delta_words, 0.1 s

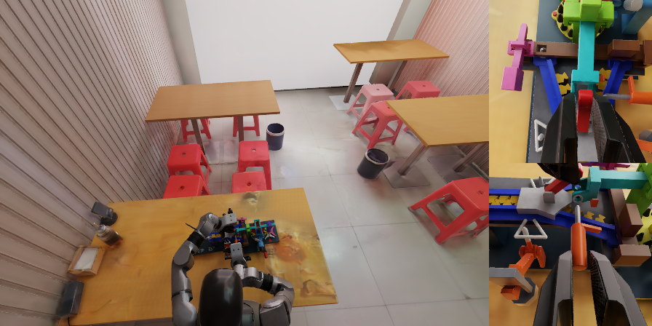R -70 998 366, -11 48 87, 99 -4 14, 11. L -84 974 440, 58 81 11, 19 0 -98, 10. Camera 1085, -2 74 67, 100 3 0

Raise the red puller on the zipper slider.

R right 0 tipaway 0 close 11 L left 3 down 5 tipleft 1 close 1
